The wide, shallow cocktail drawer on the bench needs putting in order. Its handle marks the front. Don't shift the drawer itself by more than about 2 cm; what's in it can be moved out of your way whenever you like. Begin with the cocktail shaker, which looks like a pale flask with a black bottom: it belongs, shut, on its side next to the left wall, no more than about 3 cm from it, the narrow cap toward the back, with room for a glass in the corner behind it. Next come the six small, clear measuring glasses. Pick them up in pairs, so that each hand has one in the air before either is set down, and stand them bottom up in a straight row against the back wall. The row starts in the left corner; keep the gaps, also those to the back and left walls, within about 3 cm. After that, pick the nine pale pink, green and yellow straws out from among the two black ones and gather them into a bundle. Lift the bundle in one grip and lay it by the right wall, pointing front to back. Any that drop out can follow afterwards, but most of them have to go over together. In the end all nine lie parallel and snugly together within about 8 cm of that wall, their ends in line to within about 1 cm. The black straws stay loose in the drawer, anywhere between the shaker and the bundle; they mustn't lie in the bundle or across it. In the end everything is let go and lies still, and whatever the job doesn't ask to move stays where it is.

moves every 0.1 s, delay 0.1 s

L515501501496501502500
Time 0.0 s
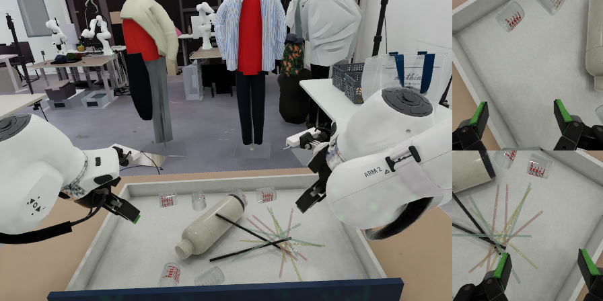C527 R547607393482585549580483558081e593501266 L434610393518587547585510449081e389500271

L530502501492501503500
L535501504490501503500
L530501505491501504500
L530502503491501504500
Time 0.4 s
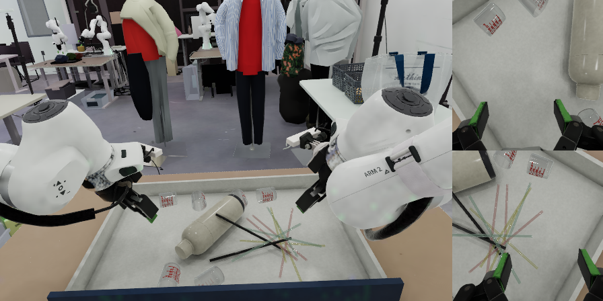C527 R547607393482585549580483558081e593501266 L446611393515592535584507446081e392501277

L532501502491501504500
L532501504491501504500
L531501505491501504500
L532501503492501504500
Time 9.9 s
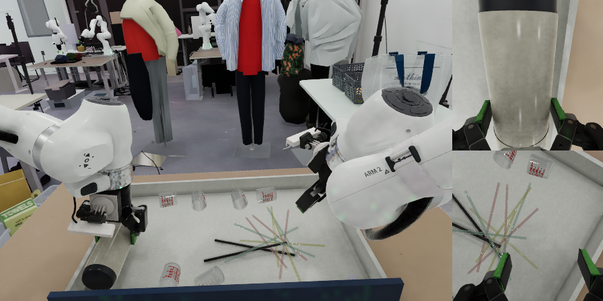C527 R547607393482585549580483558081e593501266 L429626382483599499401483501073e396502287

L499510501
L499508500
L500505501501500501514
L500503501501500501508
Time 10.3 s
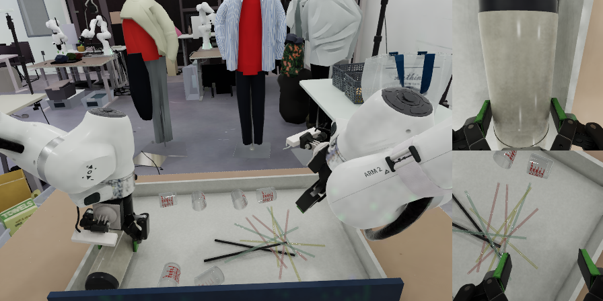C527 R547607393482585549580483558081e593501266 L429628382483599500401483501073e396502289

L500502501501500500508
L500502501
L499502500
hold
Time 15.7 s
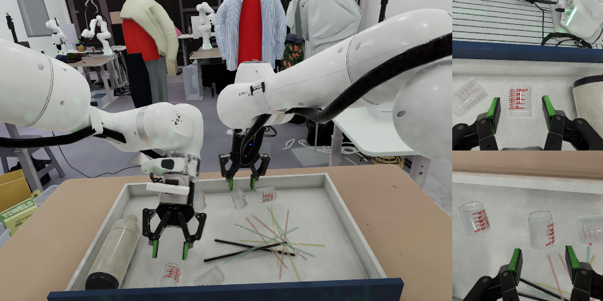C527 R505622426486599496598514517054e572528326 L464621362488569428401486503054e411523324

R495525501 L497527500
R498516501 L497518501
R499511501 L498512501
R500506502501500499460 L499507501500500500460
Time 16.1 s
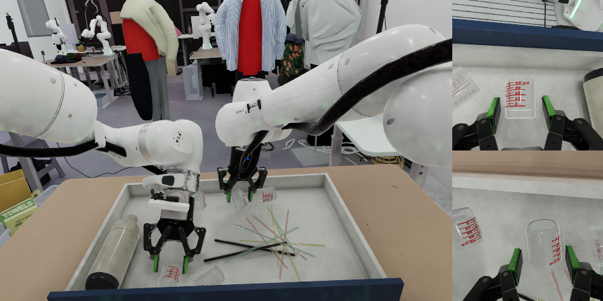C527 R503630426486599496598514516054e570530328 L463629362488569428401486503054e411525326

R500503502501500499460 L500503501500500500460
R500501501501500500460 L500501501501501500460
R501501501500500500460 L500501501501501500460e496501502
R501501501500500500460 L500501500500500500460e496501503
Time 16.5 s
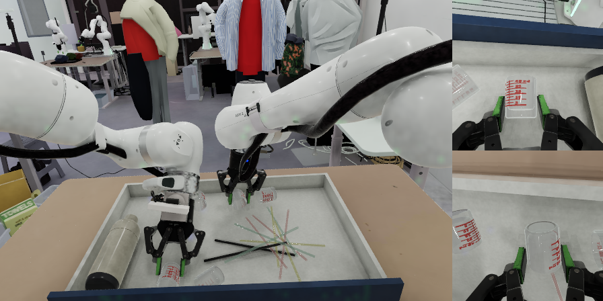C527 R503630426486599497598514516043e570530328 L463630362487569429401486504042e411525326

R501501501500500500460 L500501500500499500460
R502499500500508499490 L500491500
R503498498500516499490 L501481500
R503498496501518498490 L499467500
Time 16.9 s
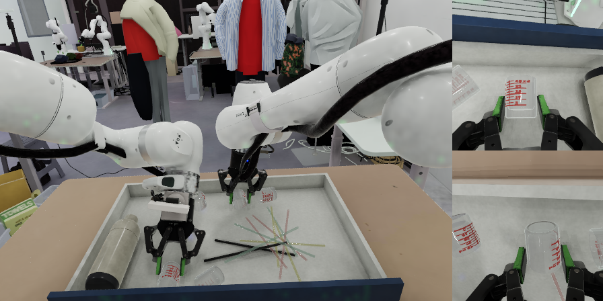C527 R504630426487599498599513505043e570530327 L463627362488569429401486504042e410524326

R502498495501516498490 L499463500
R502499497500512499490 L500470499
R503499498500514499490 L501486499
R504499497500518499490 L501498499
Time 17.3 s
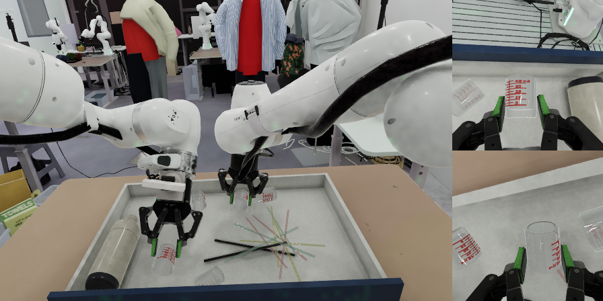C527 R505630425488599500598511483043e569527324 L463615362488569429401486504042e409521322

R503498495500519498490
R502498495500519498490
R503499497500520498490
R504499496500520498490 Le494501504
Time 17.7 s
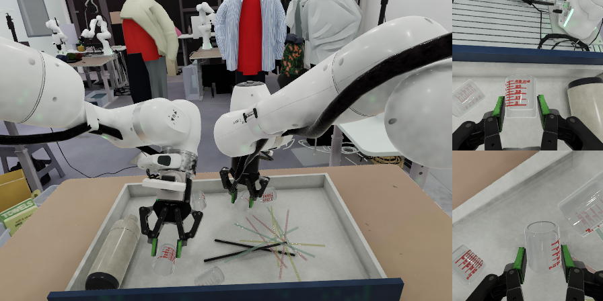C527 R507630423492600503589509456043e568526322 L463616362488569429401486503041e409521323

R503500495500519498490 Le494501504
R504501496500519499490
R502501498500511499514
R501501499500503500512
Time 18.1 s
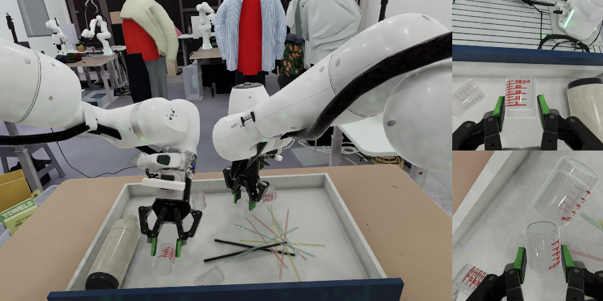C527 R508630421494600504576507436043e566525320 L463616362488569429401486503041e407521323

R500501500500500500512
R500500500500500500505 L498499501
R501500502494499504500
R503500504488499507500
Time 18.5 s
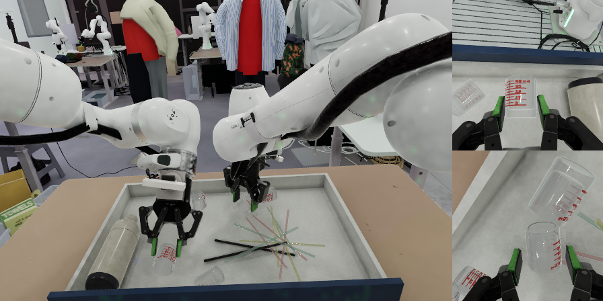C527 R508631421493600502576507436055e567526322 L463616362488569429401486503041e407521323

R505499508484499510500
R504499507485499510500
R500499504485499510500
R501499505486499509500
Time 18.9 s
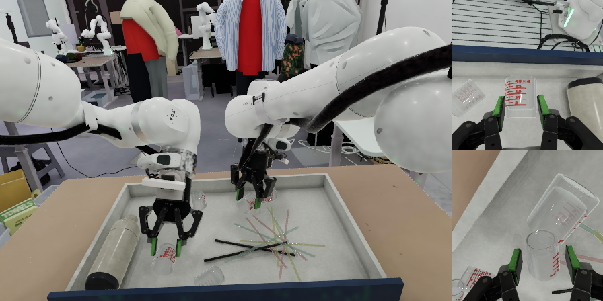C527 R510631423479596480576503435055e570534331 L463616362488569429401486503041e407521323

R502498506486499509500
R502498506485500509500
R501498504491500506460
R500499503497500502460
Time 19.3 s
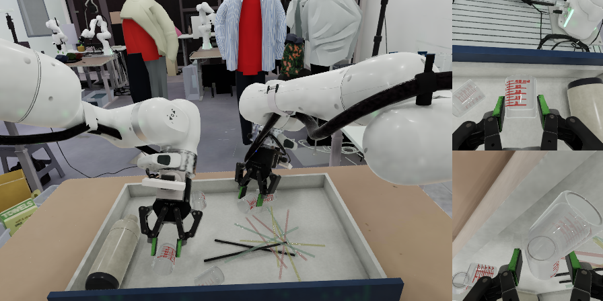C527 R512631425469587463576500435052e573544339 L463616362488569429401486503041e407521323

R496498499501500500460
R497497498501500499460
R502500500500500500460
R502500500500500500460
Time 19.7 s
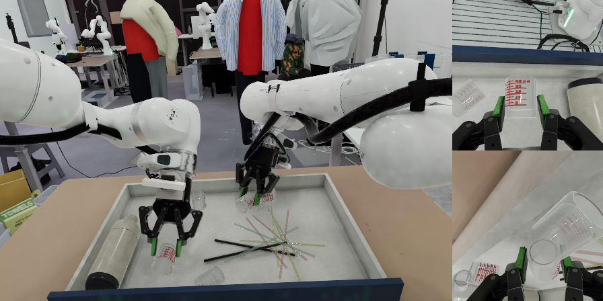C527 R511631425469588463576500435041e573546340 L463616362488569429401486503041e407521323

R500488500
R498479500
R500482499
R500487499
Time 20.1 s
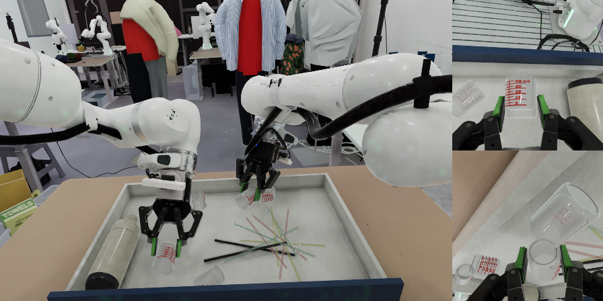C527 R511624425469588464576500436041e573545339 L463616362488569429401486503041e407521324

R500490500 Le496502503
R500486500 Le496502504
R500486499
R500491499
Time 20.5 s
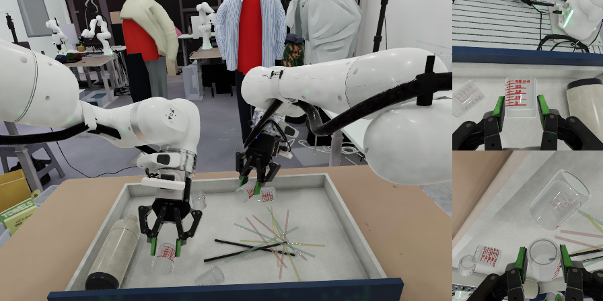C527 R511620425469588464576500436041e573544339 L463616362488569429401486503041e406521324

R500493500
R500493500
R500492500
R500492499
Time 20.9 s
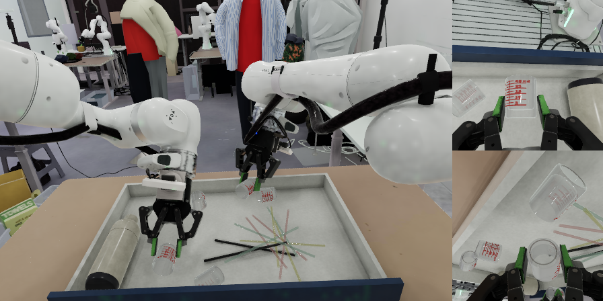C527 R511617425469588464576500436041e573543338 L463616362488569429401486503041e406521324

R500494499
R500498499
hold
hold
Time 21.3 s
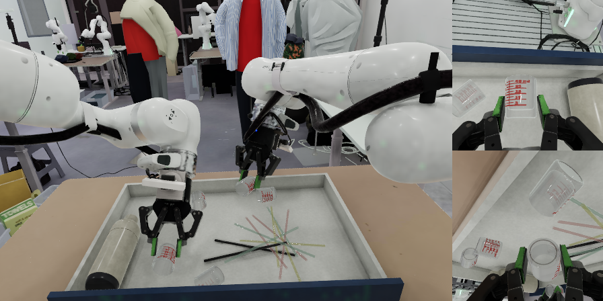C527 R511616425469588464576500436041e573542338 L463616362488569429401486503041e406521323

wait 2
R497499502506497495490 L495498512507498499490
R495499504511494491490 L489495524514495499490
R492498503515492488490 L484492529518493499490
R494499503515493489490 L484494524517494499490
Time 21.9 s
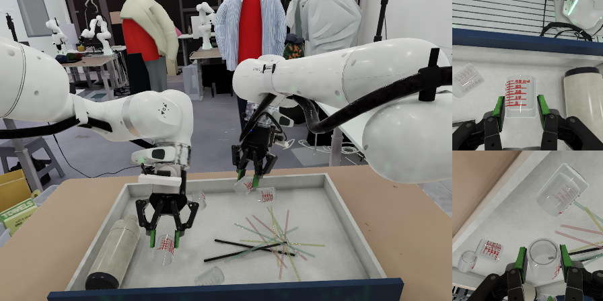C527 R508615426481594474581500441041e570539335 L459613370493580440401487495041e404517319

R498501506515493489490 L487499525517494500490
R497501504515492490490 L486499526518493501490
R495500504516492490490 L485497527518493501490
R496499504516493491490 L485498526517494501490
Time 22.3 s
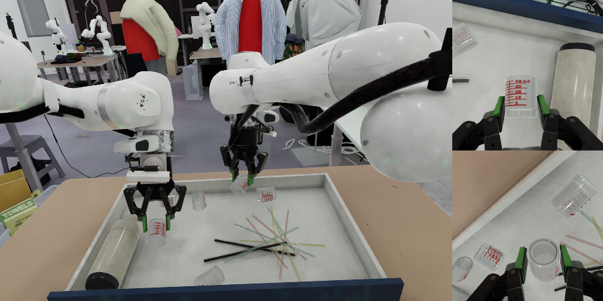C527 R506615428496600494587500451041e565532327 L454612382497592462402490483041e401510310

R497499504516493491490 L485499527517494502490
R497499505516493491490 L485499528518493503490
R496500505517493492490 L485499527518493503490
R496499504517493493490 L485499526517493504490
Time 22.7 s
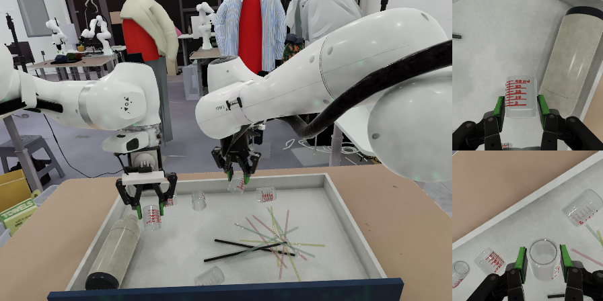C527 R504614430508598517592500460041e562526320 L448611394496599485405492471041e399507303

R496498504517493493490 L484500528517493505490
R497498504517493493490 L485500528517493505490
R495498505518493494490 L485500528518492505490
R496498505518493495490 L484500528517492506490
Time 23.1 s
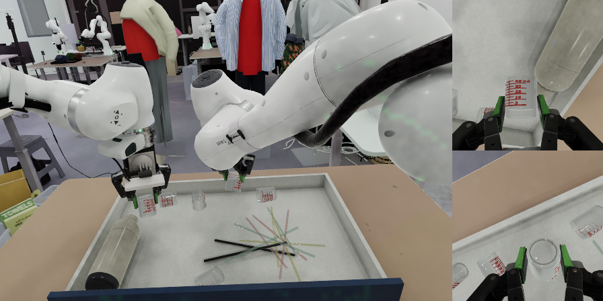C527 R501614432513590541596500471041e561522314 L442611406490599509409494459041e398505299

R496498505518493495490 L484499528517493507490
R496497504518493495490 L485499528517492507490
R495497504518493496490 L485500529517492508490
R495497504518493497490 L485502529516492508490
